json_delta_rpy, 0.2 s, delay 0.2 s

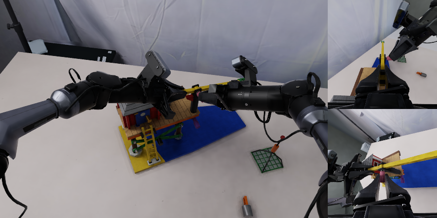R 423 -93 232, 32 80 -51, 37 -60 -71, 12. L 423 -26 238, 48 -76 -44, -85 -53 0, 9. Camera -16 -55 734, 60 10 -79, 16 -99 0

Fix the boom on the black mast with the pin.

{"right": {"position": {"x": 0.5, "y": -0.8, "z": 0.2}, "grip": 0.00}, "left": {"position": {"x": 0.0, "y": -0.3, "z": 0.2}, "grip": 0.00}}
